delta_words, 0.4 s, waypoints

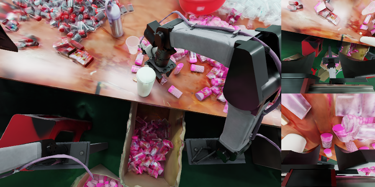R 114 530 276, -1 100 1, 77 0 63, 53. L -361 248 215, 1 88 48, 100 -1 0, 87. Camera 558, 1 94 34, 100 -1 0

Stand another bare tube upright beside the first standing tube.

R left 4 down 13 away 3 tipnear 6 cw 1 tipright 5 close 1 L right 0 tipaway 0
